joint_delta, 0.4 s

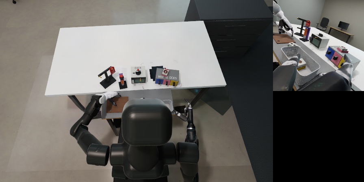R joints 21 -15 -13 -38 5 9 2, 321 -265 153, 70 71 -1, 68 -67 30, 92, tips 1 72 171, 2 176 175, -12 94 122, -29 102 125, -45 106 121. L joints -33 37 -26 -10 28 24 -57, 422 170 38, -30 -33 -90, 91 -39 -16, 72, tips -4 89 160, -4 180 159, 11 110 106, 31 106 108, 49 108 108. Camera -92 20 1174, 46 0 -89, -2 -100 -1

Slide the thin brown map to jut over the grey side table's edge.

L496473511539519466497498
